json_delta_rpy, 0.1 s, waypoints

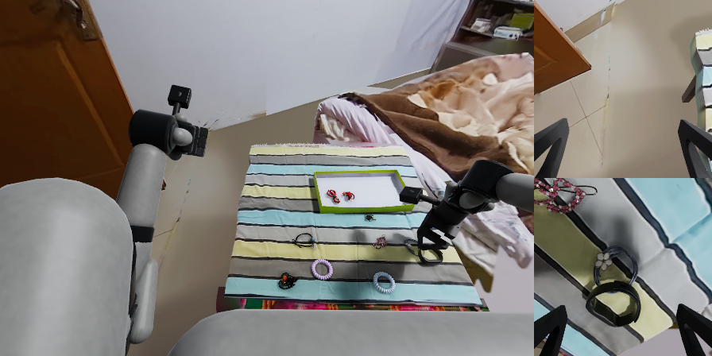R 433 -362 68, 2 3 -100, 75 -66 0, 87. L 596 274 244, 75 12 -65, -2 -98 -21, 89. Base. Camera 66 59 659, 69 0 -72, 1 -100 1

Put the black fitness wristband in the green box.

{"right": {"position": {"x": -3.9, "y": -4.8, "z": -0.6}, "rotation": {"roll": 0.2, "pitch": 0.3, "yaw": -0.2}, "grip": 0.97}, "left": {"position": {"x": -0.2, "y": -0.8, "z": -1.0}, "rotation": {"roll": -0.3, "pitch": -0.1, "yaw": -0.3}}, "base": {"forward": -0.4, "left": -0.7, "turn_left": 0.0}}
